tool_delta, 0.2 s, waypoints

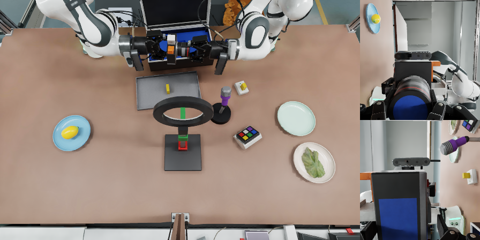R -38 620 554, 100 1 -3, -1 100 -1, 89. L 4 612 529, -100 -2 -1, 2 -100 3, 57. Camera 943, -1 94 33, 100 1 0

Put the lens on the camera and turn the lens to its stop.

R500502492502500501500 L502497493501501499460
